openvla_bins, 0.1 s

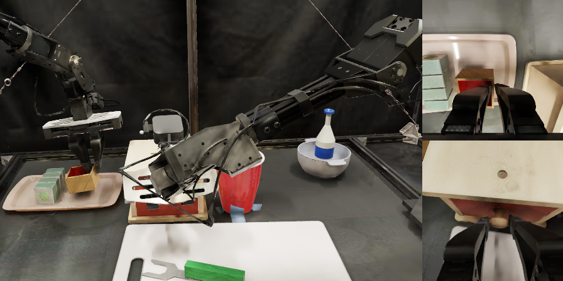R -81 106 771, -18 32 93, 97 -8 22, 23. L -242 59 881, 14 93 34, 99 -16 3, 4. Camera 441, 0 -93 -37

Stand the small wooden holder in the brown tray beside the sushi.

128 128 128 128 128 128 37 128 128 128 128 128 128 0
